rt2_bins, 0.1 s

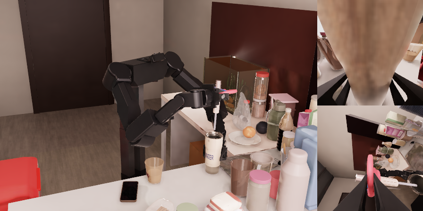R 635 -43 448, 10 99 -7, 21 -8 -97, 13. L 575 14 81, 38 -93 -1, -93 -38 0, 76. Base. Camera 1376 -1250 896, -64 69 -34, 73 68 0

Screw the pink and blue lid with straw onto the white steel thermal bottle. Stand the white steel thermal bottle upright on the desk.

0 131 129 125 129 130 127 255 128 128 128 128 128 128 71 128 128 128
